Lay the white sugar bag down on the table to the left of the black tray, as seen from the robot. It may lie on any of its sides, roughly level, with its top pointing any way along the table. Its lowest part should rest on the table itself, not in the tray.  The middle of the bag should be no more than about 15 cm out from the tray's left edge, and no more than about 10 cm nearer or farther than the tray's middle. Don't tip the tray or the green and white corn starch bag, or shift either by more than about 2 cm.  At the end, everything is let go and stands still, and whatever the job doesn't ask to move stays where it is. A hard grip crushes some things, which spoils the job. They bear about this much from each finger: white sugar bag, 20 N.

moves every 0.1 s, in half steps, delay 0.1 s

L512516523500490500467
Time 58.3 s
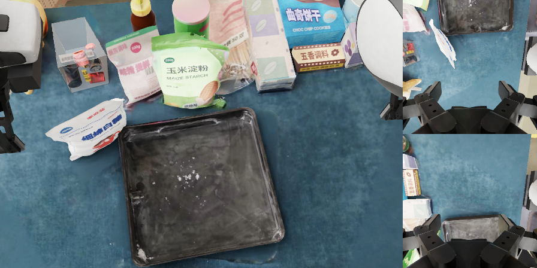C566 R563642329501600499508499400085e574556212 L437642318501600497510497401085e449555203

L524532544502480500467
L528538549500478500470
L537556556498472500486
L540570562496470498500
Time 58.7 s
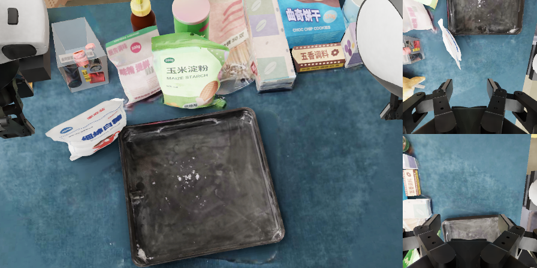C566 R563642329501600499508499400085e574556212 L439644322500600500517500402052e449554206

L535564556496472498500
L533568553496472498500
L530566549496472498500
L528562547496472498500
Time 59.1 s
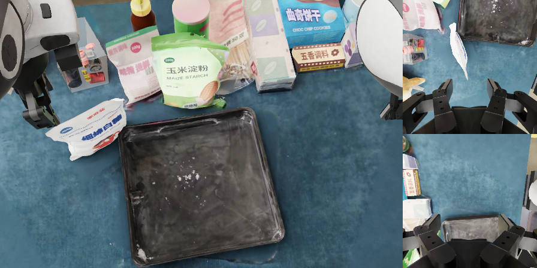C566 R563642329501600499508499400085e574556212 L443652329499600501530501405052e450551215

L521548536496478496500
L517544530496480496500
L514540525498482496500
L512538523498482498500
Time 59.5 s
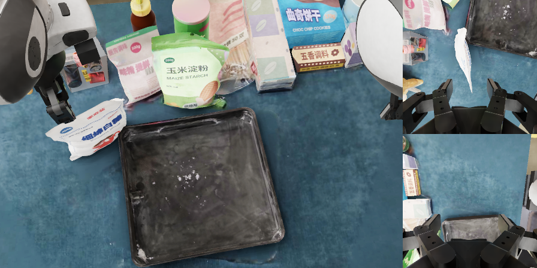C566 R563642329501600499508499400085e574556212 L446659334499600501539501408052e450549223

L512536519498484498500
L513534515498486498500
L513532515498486496500
L511530513498486496500
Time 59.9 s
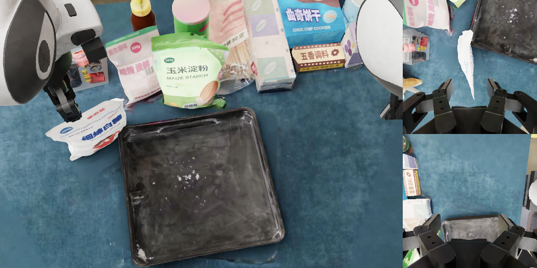C566 R563642329501600499508499400085e574556212 L447662336499600501544502410052e450549227

L511530513498488496500
L509530511496488498500
L509524509496492498500
L509520507496494498500
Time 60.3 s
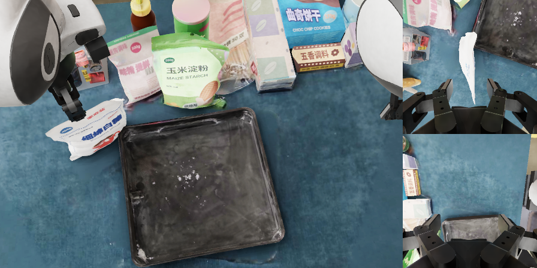C566 R563642329501600499508499400085e574556212 L447665337499600501548502412052e450548230

L507516507498494498500
L507512507498494498500
L505512507498494498500
L505512507
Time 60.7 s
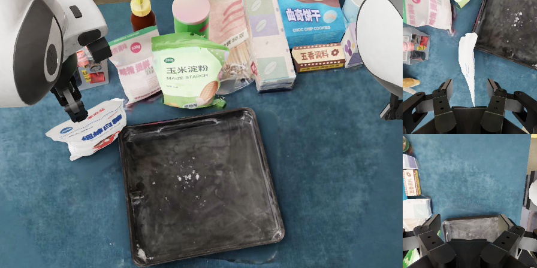C566 R563642329501600499508499400085e574556212 L447666337499600501549502413052e450548231

L505512507
L505512507
L505512507
L505512507
L505510507
L506508505
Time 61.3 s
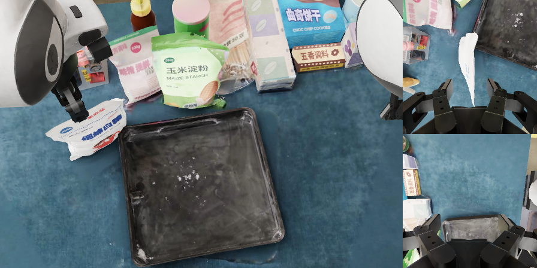C566 R563642329501600499508499400085e574556212 L448666337499600501550501413052e450548231

L504504504
hold
hold
hold
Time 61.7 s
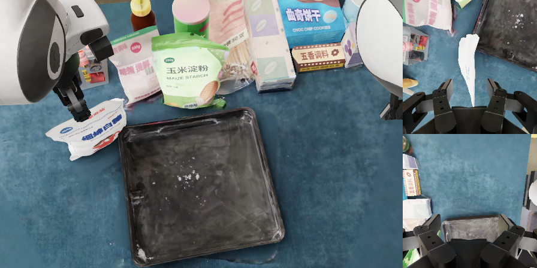C566 R563642329501600499508499400085e574556212 L448667338499600500550500414052e450548233

hold
L502528498
L502554498
L500556496
L501566492
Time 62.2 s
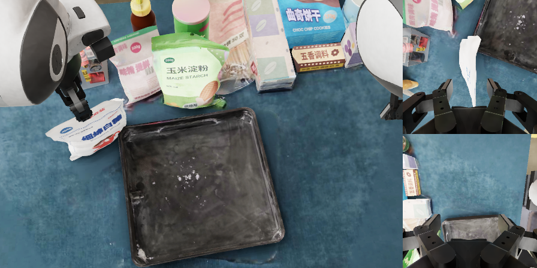C566 R563642329501600499508499400085e574556212 L448670339500600501551501414052e450548235

L499562492
L499556492
L499548492
L497536492
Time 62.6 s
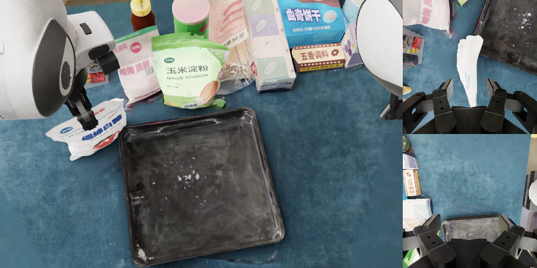C566 R563642329501600499508499400085e574556212 L449678339500600500551500414052e449548242

L497528492500502502488
L497524492500502502488
L495522491502502502489
L495522491
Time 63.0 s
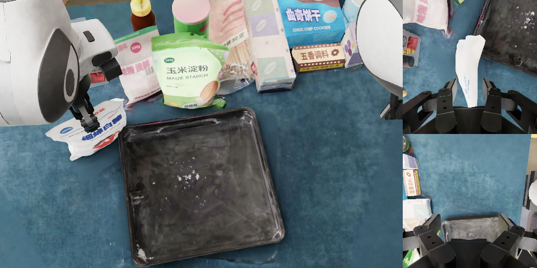C566 R563642329501600499508499400085e574556212 L449683339501600500551499414040e448548246

L495520491
L495518491
L495516491
L495512491
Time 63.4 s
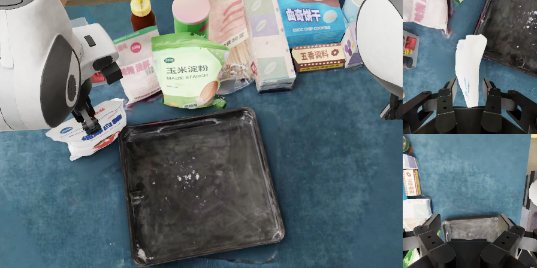C566 R563642329501600499508499400085e574556212 L449685339501600500551499414040e448549247

L495510491
L495506491
L495504491
L495504491
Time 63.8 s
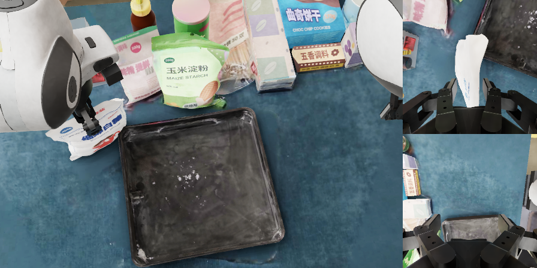C566 R563642329501600499508499400085e574556212 L449686339501600500551499414040e448549248

L495504491
L495504491
L495504491
L495504491
L495502491
L495500493
L494498495
L496496498
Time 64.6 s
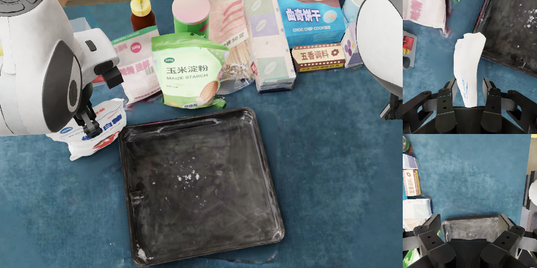C566 R563642329501600499508499400085e574556212 L449687338501600500551499414040e448549248

L496496498
L496496498
L496496498
L496496498
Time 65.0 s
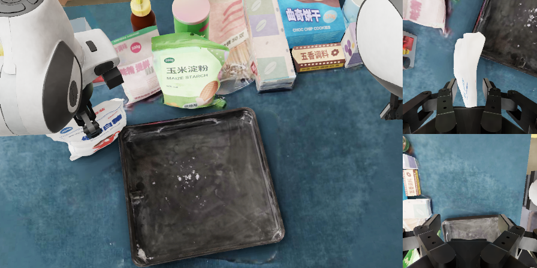C566 R563642329501600499508499400085e574556212 L449687338501600500551500414040e448549248

L496496498
L496496498
L498496498
L498496498
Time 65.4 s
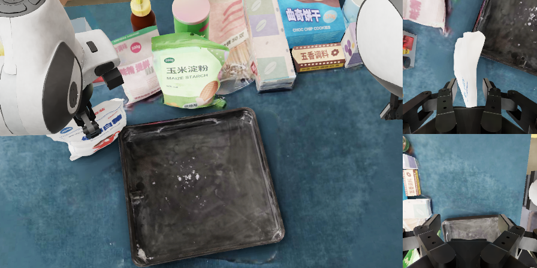C566 R563642329501600499508499400085e574556212 L448687338500600500550500414040e448549248

L498496498
L498496498
L498496498
L498496498
L500496498500500500478
L500498500500500500478
L500498500500500500480
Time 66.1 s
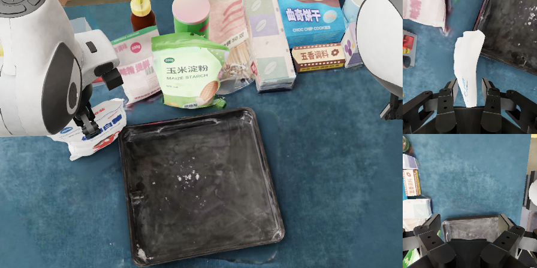C566 R563642329501600499508499400085e574556212 L448687338500600500550500414030e448549248

hold
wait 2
L500484500
L500468500
L500454500
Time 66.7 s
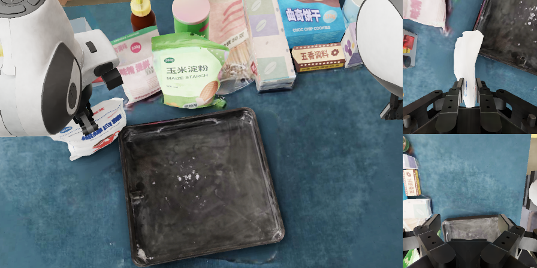C566 R563642329501600499508499400085e574556212 L448686338500600500550500414018e448549247

L500442500
L496448502500484500500
L494458503500468498500
L490472503500456498500
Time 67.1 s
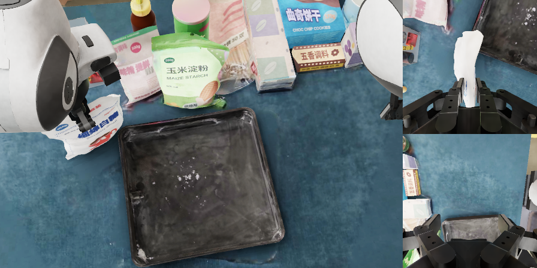C566 R563642329501600499508499400085e574556212 L448681337499600500554501416018e449548243

L488482503498450498500
L490488501498446496500
L492490499498446496500
L494490497500446496500
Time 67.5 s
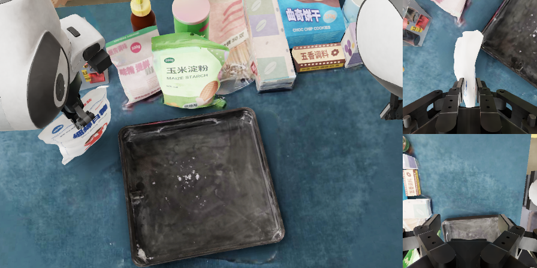C566 R563642329501600499508499400085e574556212 L445680337498600500573501432018e449548241

L498490496500446496500
L501488492500444496500
L501488492500444496500
L501486490500444496500
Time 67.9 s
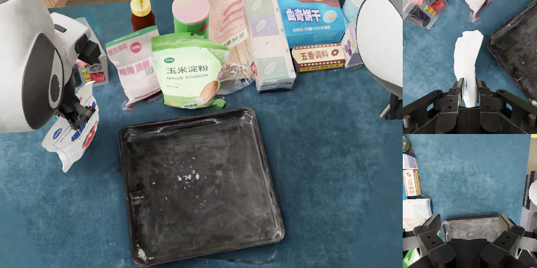C566 R563642329501600499508499400085e574556212 L442680336498600500589502455018e449548241

L501486488500444496500
L503486486501444494500
L505486484501444494500
L508486483501444494500
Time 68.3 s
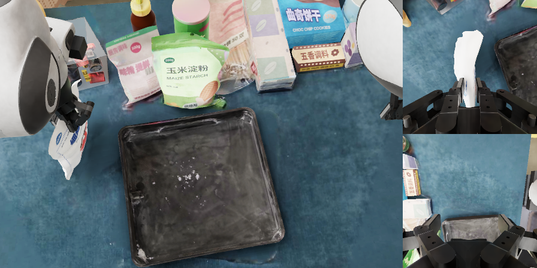C566 R563642329501600499508499400085e574556212 L441680334497600500598503482018e450548239

L508486481501444494500
L510486481503444494500
L510486479502444496500
L510486477502444498500
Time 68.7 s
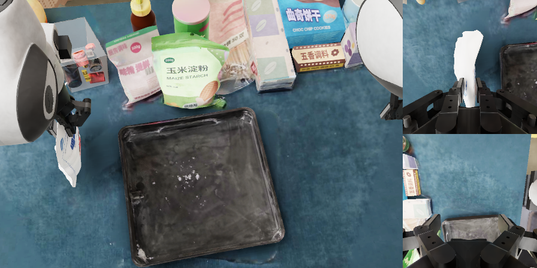C566 R563642329501600499508499400085e574556212 L440680331497600499599503510018e452548237

L510486477500444502500
L510486475500444504500
L508486475498444504500
L509486473495446506500
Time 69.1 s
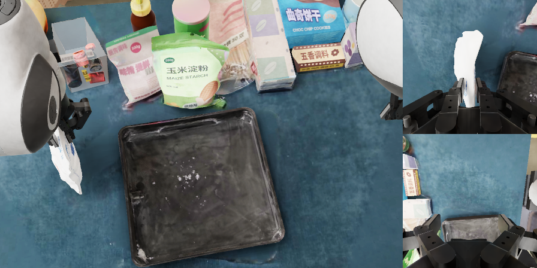C566 R563642329501600499508499400085e574556212 L439680327494600498593507537018e454548233

L507486471495446506500
L507486469493446507500
L507486469493446507500
L507486467493446507500
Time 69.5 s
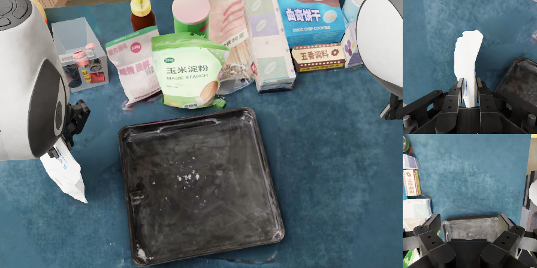C566 R563642329501600499508499400085e574556212 L439680322490599493578512561018e457549231

L507486467493448505500
L508486463491448505500
L510486461492446503500
L514486461490446503500
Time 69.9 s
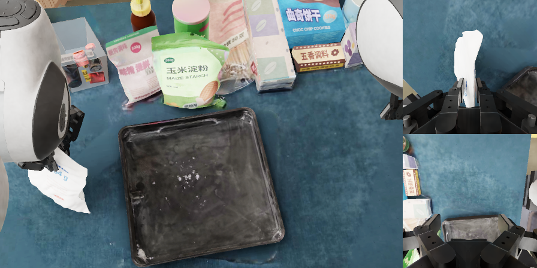C566 R563642329501600499508499400085e574556212 L439680316488598485558519579018e460550229

L518486459490446501500
L522488458490446499500
L524488458490446497500
L524488458490448497500
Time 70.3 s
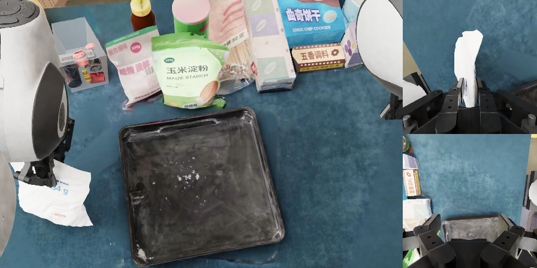C566 R563642329501600499508499400085e574556212 L438680309489596476533526591018e462550228

L524488462492454495500
L525488468492460495500
L524488476495468493500
L526488480497474494500
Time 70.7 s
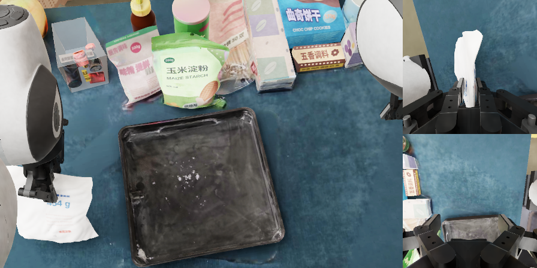C566 R563642329501600499508499400085e574556212 L438680303493595469511531594018e464551226

L526488484497476492500
L526488484497478492500
L526488484497478492500
L525488488499482492500
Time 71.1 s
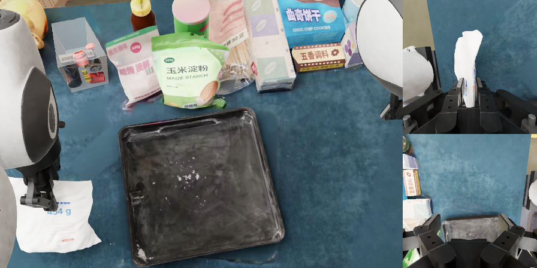C566 R563642329501600499508499400085e574556212 L439680299496594466500534594018e465551225

L527488494499488492500
L526488500501492490500
L526488504501494490500
L526488506501496490500
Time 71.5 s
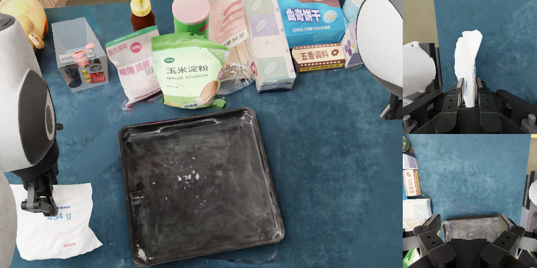C566 R563642329501600499508499400085e574556212 L439680297497594465495535594018e465551224

L526488506501496490500
L526488506501496490500
L526488506501498490500
L526488506501498490500
L526488506501498490500
L526488506501498490500
L526488506501498490500
L523488508503500492500
L517488508503502494500
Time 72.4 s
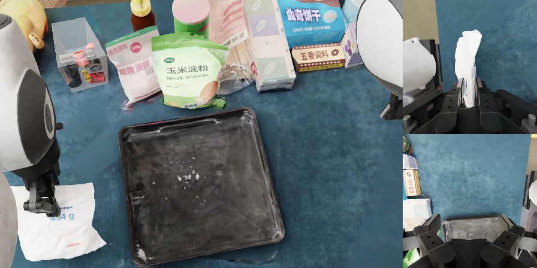C566 R563642329501600499508499400085e574556212 L440680297500594465494535593018e465551224

L509492507
L506494505
L506496505
L506498505
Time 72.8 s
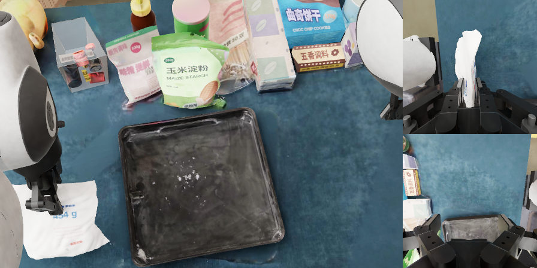C566 R563642329501600499508499400085e574556212 L441679298500594466494534594018e466552223

L506498505
L506498505
L506498505
L506498505
L506498505
L504498504
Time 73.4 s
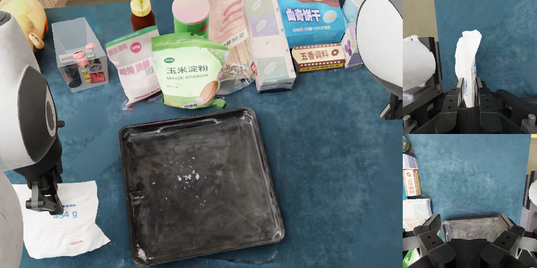C566 R563642329501600499508499400085e574556212 L441679298501594466495534594018e466552223

L504498502
hold
hold
hold
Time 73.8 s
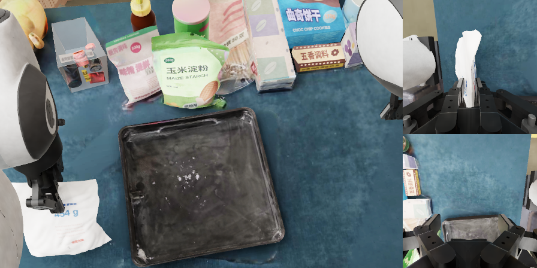C566 R563642329501600499508499400085e574556212 L442678298501594466495534594018e466552224

hold
L501518512486500499500
L500532526472500497500
L498552542456498498500
L493570556444498497500
L494584564440496494500
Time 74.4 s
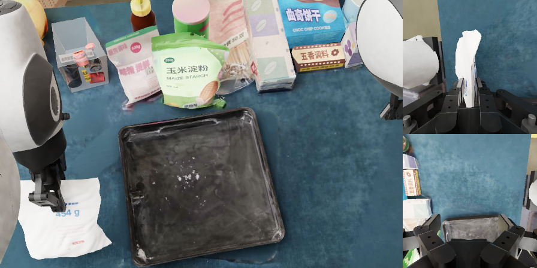C566 R563642329501600499508499400085e574556212 L442679299500590457496543590018e462551233

L498590564442496493500
L499582554453496492500
L498572544458496496500
L491560533466498499500
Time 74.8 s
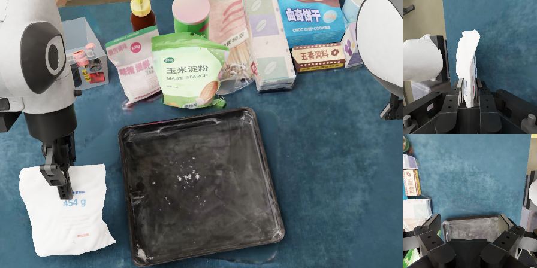C566 R563642329501600499508499400085e574556212 L443688306504577436497564577018e441553262

L486548525470500503500
L484540521475502506500
L487534515481504508500
L489534513483504508500
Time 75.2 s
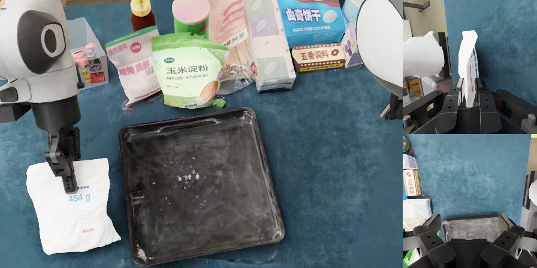C566 R563642329501600499508499400085e574556212 L443693310508568427498574568018e429560276

L489534511483504508500
L489538511483504508500
L487540511481504508500
L487538507485506509500
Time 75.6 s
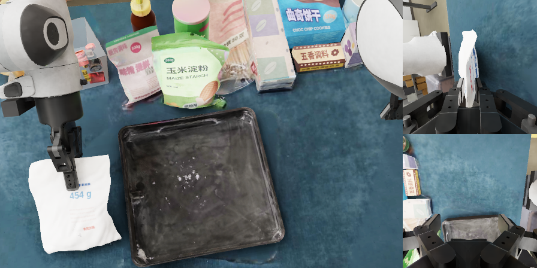C566 R563642329501600499508499400085e574556212 L443694311509563423499578563018e427564282

L487536505489506509500
L488532501493504509500
L488530499495504510500
L488530499497504510500
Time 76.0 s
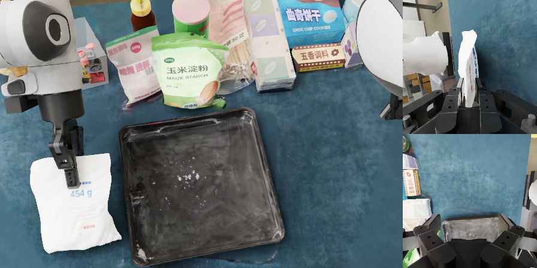C566 R563642329501600499508499400085e574556212 L443695312509560420500580560018e425567285

L488530499497504510500
L488530499497504510500
L488530499497504510500
L488530499497504510500
L490528499497504508500
L496522498497502506500
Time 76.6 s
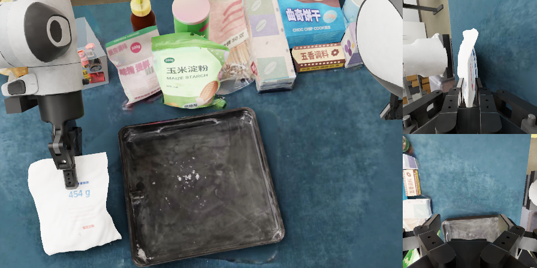C566 R563642329501600499508499400085e574556212 L441696312506559420498581559018e425568286

L500516498
L500510498
L498508498
L498506500
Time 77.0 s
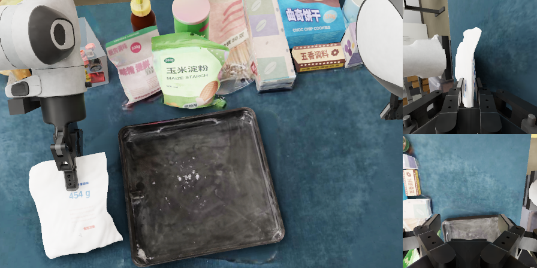C566 R563642329501600499508499400085e574556212 L441698312505558419497581558018e424570288

L498506500
L500506500
L500506500
L500506500
L500506500
L500506500
L500504500
L500504500
L500504500
hold
L499508508500500500516
